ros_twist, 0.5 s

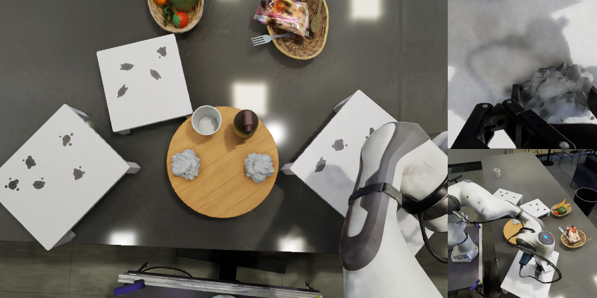R 495 -358 157, 3 -1 -100, 60 80 1, 76. Camera 425 20 899, 8 2 -100, 8 -100 -1

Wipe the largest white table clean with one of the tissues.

twist: {linear: {x: -0.057, y: -0.039, z: 0.000}, angular: {x: 0.00, y: 0.00, z: -0.01}}
gripper: {position: 0.036}
